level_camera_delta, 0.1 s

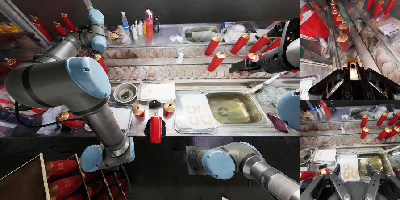R 384 336 305, 2 87 49, 100 0 -4, 87. L -454 510 672, -55 82 17, 30 0 96, 23. Camera 766, -3 89 45, 100 3 0

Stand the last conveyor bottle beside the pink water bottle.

R500500500500500500501 L515468471500499500477
